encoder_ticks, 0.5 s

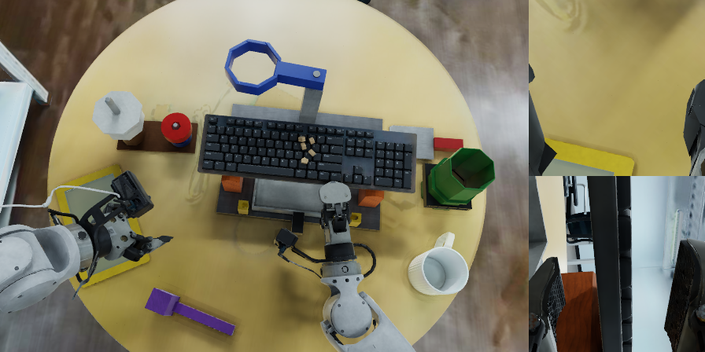R joints -76 -70 40 -77 -163 28 29, 483 -70 101, 96 26 8, -7 -3 100, 55. L joints 74 -5 -44 -122 29 -4 -16, 352 248 150, 50 -50 -71, -71 -71 0, 70. Camera 221 22 918, 31 5 -95, 16 -99 0
1188,1255,2504,1176,193,2362,2378,55,2885,1990,1546,659,2373,2000,1869,70

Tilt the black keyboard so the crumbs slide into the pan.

1231,1261,2442,1199,203,2369,2424,56,2885,1990,1546,659,2373,2000,1869,70
